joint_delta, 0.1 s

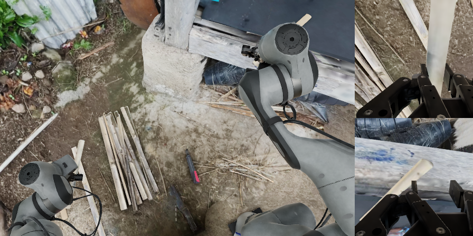R joints -6 -23 -9 -116 -18 122 31, 515 -509 553, 42 -32 -85, 63 78 1, 49. L joints -19 4 19 -137 -11 148 38, 533 299 159, 13 -7 -99, 48 88 0, 25. Camera 144 -8 1271, 36 -18 -91, -45 -89 0

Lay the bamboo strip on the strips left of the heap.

R459586521601452440633499 L529572509515440558481475
